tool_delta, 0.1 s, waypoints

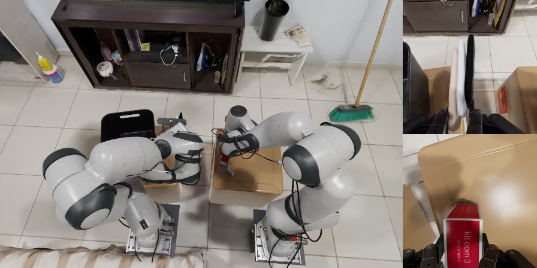R 146 1181 551, -1 100 -1, 94 1 -34, 54. L -124 1018 542, 3 81 59, 100 1 -7, 24. Camera 1269, 0 88 47, 100 0 0

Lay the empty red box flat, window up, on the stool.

R502506500499502491501 L521429479503501493476
